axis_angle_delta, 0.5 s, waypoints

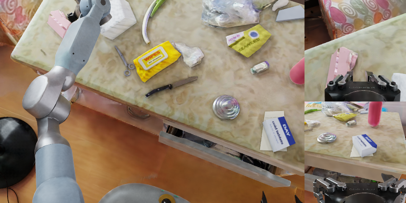R 296 -324 87, 79 23 -57, 27 -96 -1, 104. L 663 618 55, 19 59 -79, 91 -41 -9, 29. Camera 130 56 1120, 28 11 -95, 37 -93 0

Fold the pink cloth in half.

left position: 0.8 -0.4 2.6; rotation: 0.10 0.99 -0.04 1.9; gripper: 3.0
